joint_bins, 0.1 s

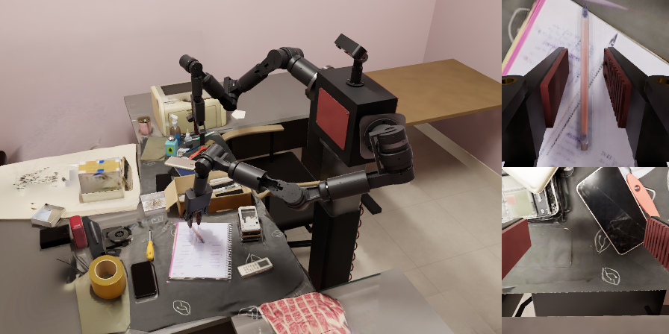R joints -70 60 125 -112 44 142 15, 441 -442 146, 1 -3 -100, 0 -100 3, 86. L joints 12 94 -53 -35 -58 76 29, 593 7 52, 7 -33 -94, -98 -20 0, 28. Camera 869 1408 1282, -29 -77 -56, -94 35 0

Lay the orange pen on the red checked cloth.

128 128 128 128 128 128 128 255 128 128 128 129 128 127 129 88
